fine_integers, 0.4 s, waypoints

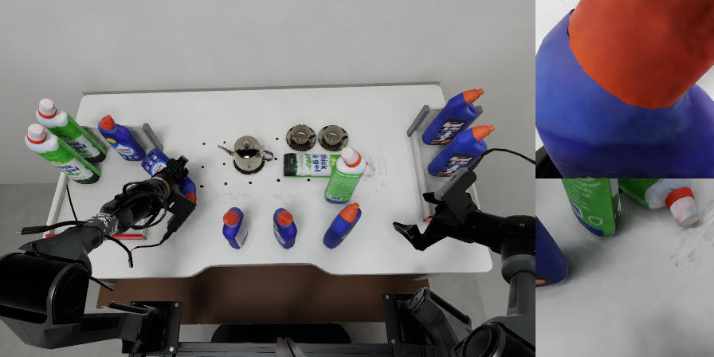R 212 -302 165, 50 43 -75, 63 -77 -2, 99. L 341 274 101, 58 7 -81, -63 66 -40, 68. Camera -11 7 862, 41 2 -91, -2 -100 -3
21223,-30213,16450,-25617,-9056,-9640,9933,34135,27390,10144,-10629,23014,-2521,6800

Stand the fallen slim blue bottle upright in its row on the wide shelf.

15946,-22565,16219,-23520,-11853,-9600,9940,34455,30069,11576,-15703,19777,-5341,2780
